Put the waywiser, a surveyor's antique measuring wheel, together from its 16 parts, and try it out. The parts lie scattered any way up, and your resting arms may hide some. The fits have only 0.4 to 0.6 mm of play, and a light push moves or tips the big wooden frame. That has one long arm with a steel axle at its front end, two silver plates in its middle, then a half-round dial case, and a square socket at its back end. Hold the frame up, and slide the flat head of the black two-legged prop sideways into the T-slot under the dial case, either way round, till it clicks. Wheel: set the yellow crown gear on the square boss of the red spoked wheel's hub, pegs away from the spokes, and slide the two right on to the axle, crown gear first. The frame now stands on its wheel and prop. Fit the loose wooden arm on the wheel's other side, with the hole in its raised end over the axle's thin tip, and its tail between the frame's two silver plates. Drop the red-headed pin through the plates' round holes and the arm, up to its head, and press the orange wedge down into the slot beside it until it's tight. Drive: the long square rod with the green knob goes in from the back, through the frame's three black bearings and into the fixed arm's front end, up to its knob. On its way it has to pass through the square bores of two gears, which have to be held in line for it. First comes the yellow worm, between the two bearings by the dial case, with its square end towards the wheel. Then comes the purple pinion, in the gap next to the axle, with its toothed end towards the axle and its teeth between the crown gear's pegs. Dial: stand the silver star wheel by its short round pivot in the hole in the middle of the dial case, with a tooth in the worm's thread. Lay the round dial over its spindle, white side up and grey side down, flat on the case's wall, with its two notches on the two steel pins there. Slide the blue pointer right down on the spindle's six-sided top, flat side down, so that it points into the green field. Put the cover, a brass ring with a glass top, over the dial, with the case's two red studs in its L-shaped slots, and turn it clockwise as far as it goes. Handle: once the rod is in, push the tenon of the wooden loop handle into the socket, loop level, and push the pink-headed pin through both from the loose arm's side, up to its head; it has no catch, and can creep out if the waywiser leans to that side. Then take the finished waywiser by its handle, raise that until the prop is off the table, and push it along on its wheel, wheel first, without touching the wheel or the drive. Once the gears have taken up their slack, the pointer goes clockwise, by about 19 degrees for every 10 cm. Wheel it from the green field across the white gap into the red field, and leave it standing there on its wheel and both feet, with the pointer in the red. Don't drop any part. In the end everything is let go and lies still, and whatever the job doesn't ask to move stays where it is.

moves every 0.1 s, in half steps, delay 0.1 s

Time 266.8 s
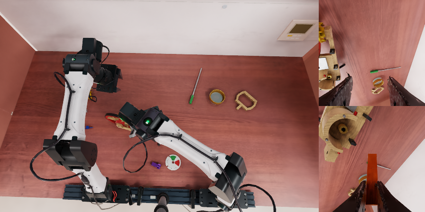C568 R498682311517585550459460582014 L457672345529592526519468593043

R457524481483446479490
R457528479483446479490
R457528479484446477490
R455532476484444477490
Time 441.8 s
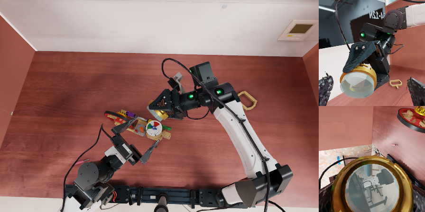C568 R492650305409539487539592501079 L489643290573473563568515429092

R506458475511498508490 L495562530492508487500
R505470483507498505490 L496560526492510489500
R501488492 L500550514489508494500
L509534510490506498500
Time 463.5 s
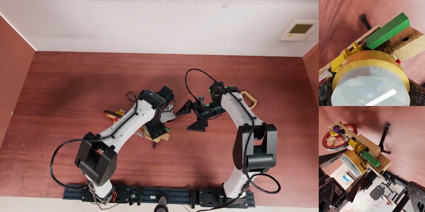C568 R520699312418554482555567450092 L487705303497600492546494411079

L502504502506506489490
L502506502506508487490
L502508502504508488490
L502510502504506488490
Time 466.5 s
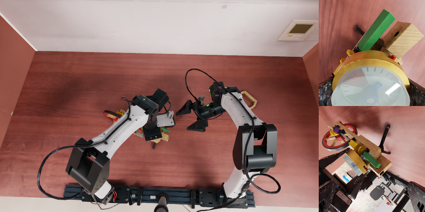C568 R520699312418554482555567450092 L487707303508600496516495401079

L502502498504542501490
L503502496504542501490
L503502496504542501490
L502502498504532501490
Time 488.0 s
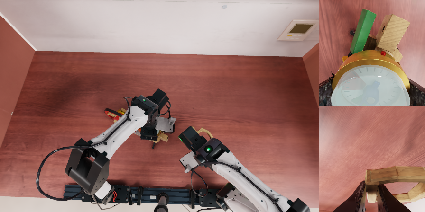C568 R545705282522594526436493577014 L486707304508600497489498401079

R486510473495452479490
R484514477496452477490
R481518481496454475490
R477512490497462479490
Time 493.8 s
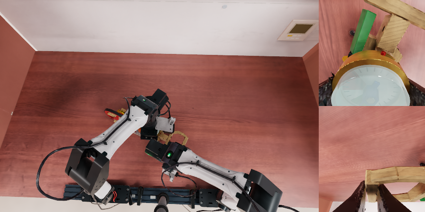C568 R523709285526590534412508546014 L486707304508600497489498401079

R495500503
R495500503
R495500503
R495500503
R495500503
R497500504
R497500504
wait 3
R498500502500498502515
R498500502500498502515
R498500500500498502512
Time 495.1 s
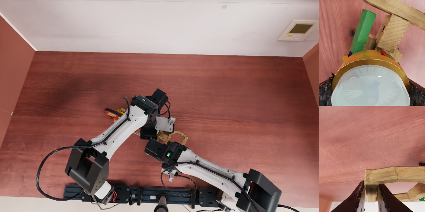C568 R521709286524590536412505546027 L486707304508600497489498401079

R507500495
R507502495
R507502495
R509506497498500514506
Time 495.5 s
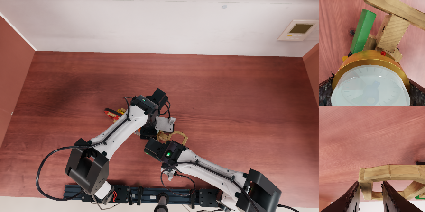C568 R521709286524590536411506546027 L486707304508600497489498401079

R510510500499500530506
R512510498501498543513
R511508494500496547511
R510514487497492544506
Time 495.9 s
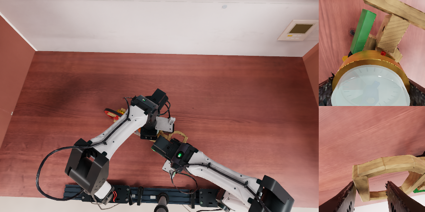C568 R521709289504591541413483546043 L486707304508600497489498401079

R507520481495490544500
R504522476495488544500
R500522476496486546500
R498522475496484546500
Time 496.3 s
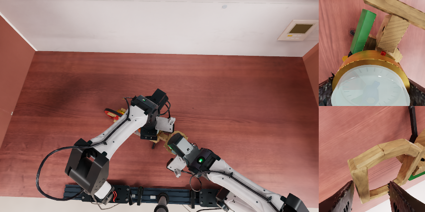C568 R522710291481587546419459543043 L486707304508600497489498401079

R494522473496482546500
R491520470496480546500
R489520470498478548500
R489520468494482534500
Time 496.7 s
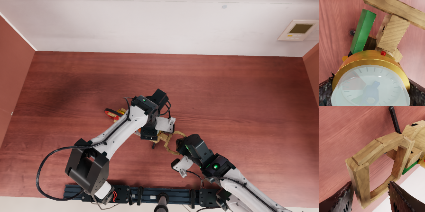C568 R522710292458576550431438537043 L486707304508600497488498401079

R489520466489484518500
R491518470489488508500
R496516477491492507500
R497518479493494505500
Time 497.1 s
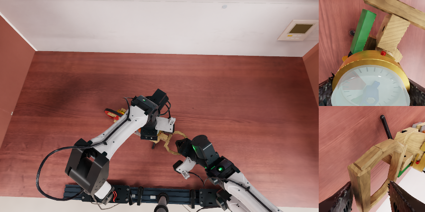C568 R520711290450574546433434534043 L486707304508600497488498401079

R499518480493496503500
R501514484493498503500
R500506490
R501504494
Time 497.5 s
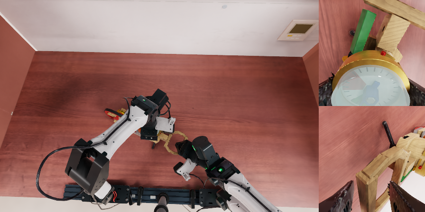C568 R520712288448574543433434534043 L486707304508600497488498401079

R503504496
R502504498
hold
hold
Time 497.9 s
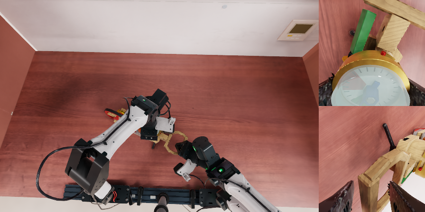C568 R520713288448574543434433534043 L486707304508600497488498401079

hold
R502500500500500500486
R502502500500500500486
R502502498500500500493
R502502498
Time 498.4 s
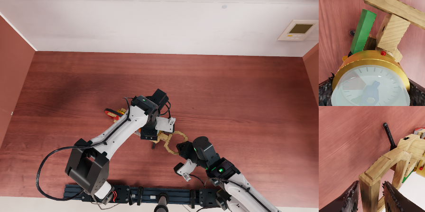C568 R520713288448574543434434535030 L486707304508600497488498401079

R502500500500498500469
R502500500500498500469
R500500500502498500482
R500500500502498498482
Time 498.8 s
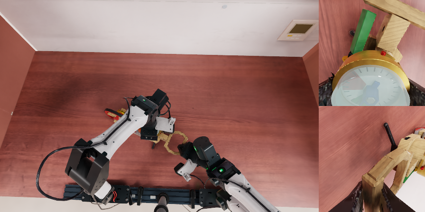C568 R521713288448574543434433535018 L486707304508600497488498401079

R500500500502498498482
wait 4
L500500500500500502515
L500500500500498502515
L500500500500498500513
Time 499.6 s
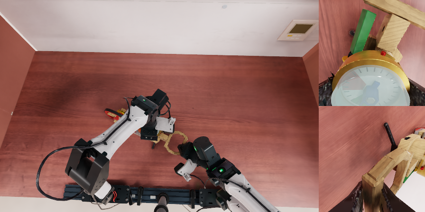C568 R521713288448574543434434534018 L487708303507600496488497401092

L499494504
L499490506
L501488506
L500474514507496497500
L501462520507496495500
L500436524509496493500
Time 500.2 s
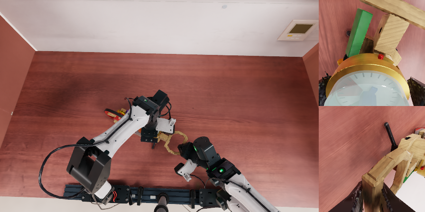C568 R521713288448574543433434534018 L486708303506600494488495401092

L498414526509496493500
L494402525511496492500
L494400523513498492500
L470422509513496496500
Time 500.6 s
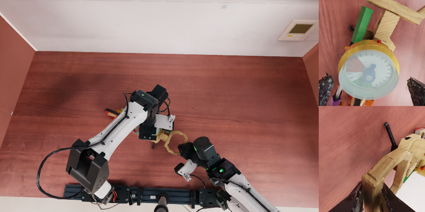C568 R521713288448574543433434534018 L485699303505600493490494401092

L445446499510492500500
L434464493508492503500
L421480489508492503460
L415490488508492503460
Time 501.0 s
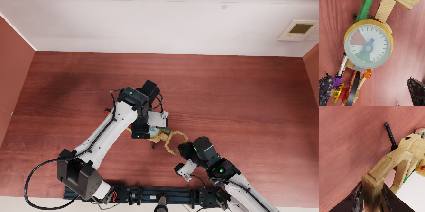C568 R521713288448574543433434534018 L477692303506600496496496400082

L411492489508490503466
L410494493508492503484
L410500493508492503493
L410504493508494503500
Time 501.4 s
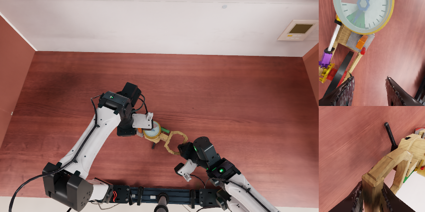C568 R521713288448574543433434534018 L461692299504600497506496400038

L412506494508494503500
L414508494508496503500
L416512492505496505500
L417512486505496505500
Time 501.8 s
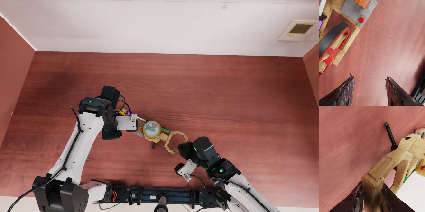C568 R521713288448574543433434534018 L447695297504600497514497401038

L416514480505496505500
L417514476505496505500
L420514470505496505500
L423516465503496505500
